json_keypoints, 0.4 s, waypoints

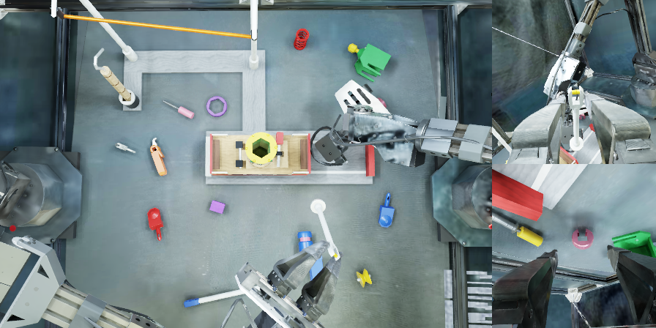R 181 -253 52, 31 -38 -87, 79 62 1, 52. L -77 -99 318, 74 -67 5, -64 -72 -28, 15. Camera -3 4 857, 8 2 -100, 1 -100 -2
{"right": {"points": [143.7, -207.4, 156.6, 152.4, -275.2, 51.7, 208.8, -231.0, 52.3]}, "left": {"points": [-165.5, -18.2, 312.3, -88.2, -111.7, 312.8, -65.8, -86.4, 322.8]}}

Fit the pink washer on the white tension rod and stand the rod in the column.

{"right": {"points": [161.5, -219.9, 127.0, 171.3, -289.7, 23.7, 226.6, -246.0, 23.4]}, "left": {"points": [-165.3, -18.0, 311.7, -83.2, -106.0, 314.4, -70.5, -91.7, 320.1]}}
